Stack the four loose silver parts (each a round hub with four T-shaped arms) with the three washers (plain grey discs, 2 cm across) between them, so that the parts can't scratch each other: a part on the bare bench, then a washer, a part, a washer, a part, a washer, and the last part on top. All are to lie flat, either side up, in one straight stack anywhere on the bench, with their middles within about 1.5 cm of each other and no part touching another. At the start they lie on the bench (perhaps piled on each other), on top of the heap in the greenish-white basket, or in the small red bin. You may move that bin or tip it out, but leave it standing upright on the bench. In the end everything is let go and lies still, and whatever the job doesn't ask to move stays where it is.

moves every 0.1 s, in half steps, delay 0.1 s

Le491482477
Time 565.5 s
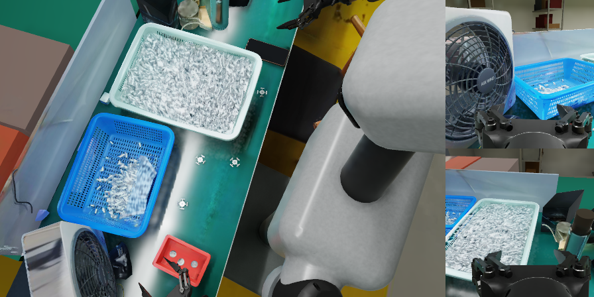C572 R534704413418557505507501600090e661671344 L446739241431526567570502571089e583695177

Le481466456
L504502502e476458447
L504502502e472456449
L504502502e471456450
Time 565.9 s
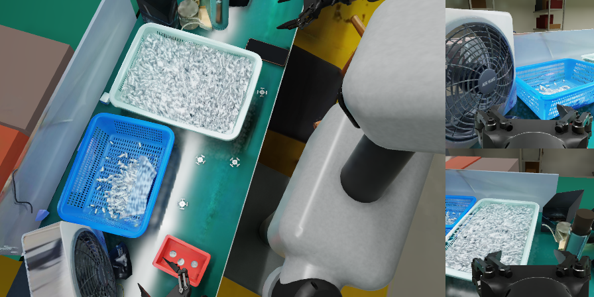C572 R534704413418557505507501600090e661671344 L446739241430526567570502572089e580689170

L504502502e468456454
Le460450447
Le453444444
Le446440444
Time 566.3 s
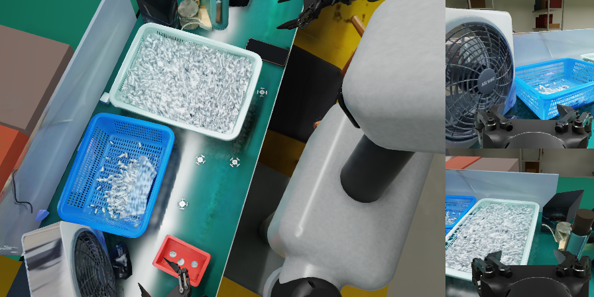C572 R534704413418557505507501600090e661671344 L446739241431526567570502571089e574682162

Le441440444
Le437440449
Le434440451
Le429440454
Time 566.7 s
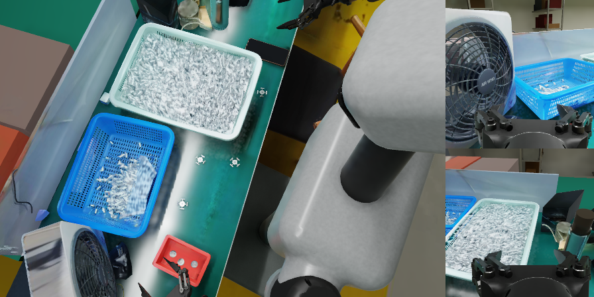C572 R534704413418557505507501600090e661671344 L446739241431526567570502571089e565673154

Le426440458
Le424442461
Le420442466
Le417444470
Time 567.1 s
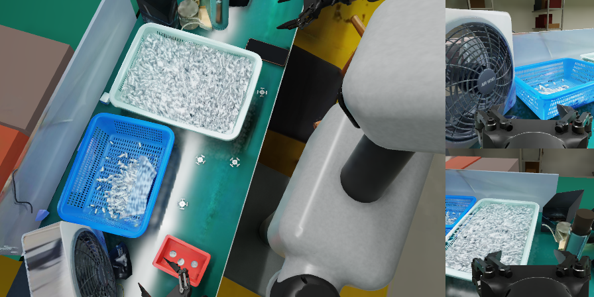C572 R534704413418557505507501600090e661671344 L446739241431526567570502571089e555664149

Le415446474
Le423454480
hold
hold
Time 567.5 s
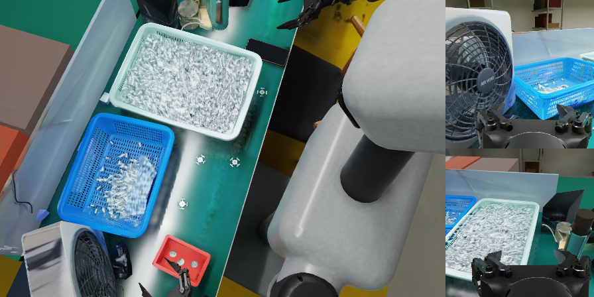C572 R534704413418557505507501600090e661671344 L447740241431526567570502571089e546658145

hold
hold
hold
L494506506493496492460
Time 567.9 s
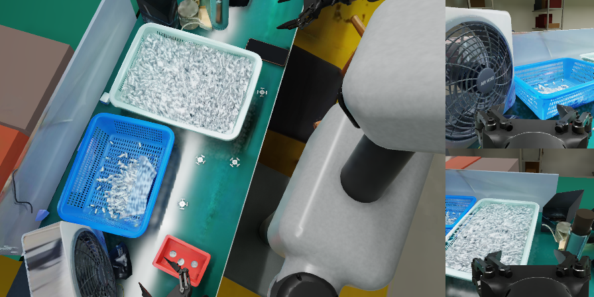C572 R534704413418557505507501600090e661671344 L447740241431526567570502571089e543657145

L490512511484494484460
L489512525479494475460
L487514529474492471470
L491514536471492466482
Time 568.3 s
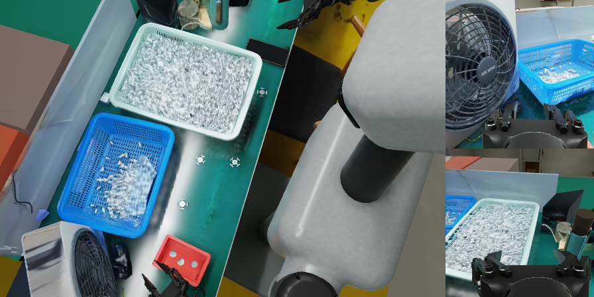C572 R534704413418557505507501600090e661671344 L444745243433550556565502576037e535656144

L495514535469492463492
L504512535469494460500
L512514532468496458500
L521516525468498458500
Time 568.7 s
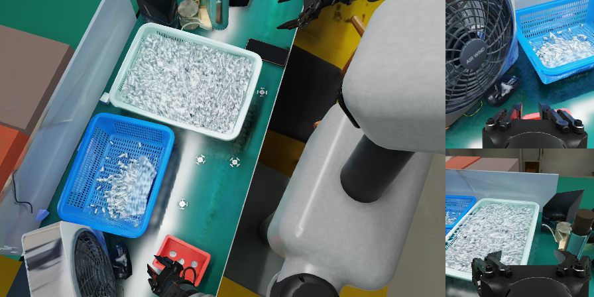C572 R534704413418557505507501600090e661671344 L446751247452581535559499581029e512658146

L526516517469500460500
L527518507471500463500
L528518504474500467500
L523516500479500473500
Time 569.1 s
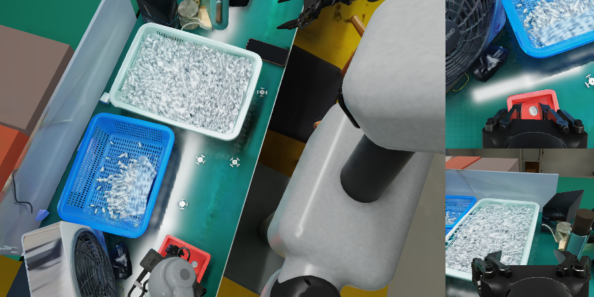C572 R534704413418557505507501600090e661671344 L455755250480596517558498581029e485654156

L518514499483502480500
L505508497489500490500
L496502498
L496502498
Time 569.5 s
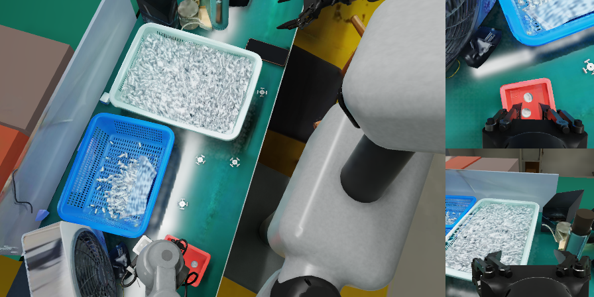C572 R534704413418557505507501600090e661671344 L457757250489599510558498581029e474650163

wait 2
L499522498
L499542498
L502552496
L501552495
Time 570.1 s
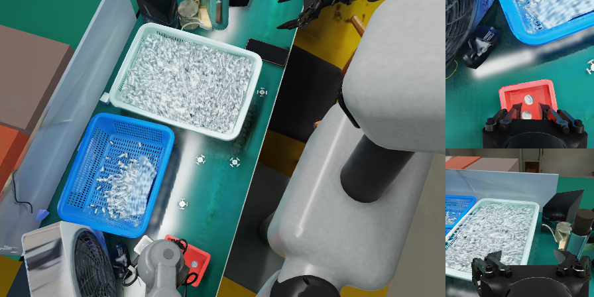C572 R534704413418557505507501600090e661671344 L457763250488599510558499581029e471650166

L501544495
L501538497e475492524
L499530498e476488523
L497524495
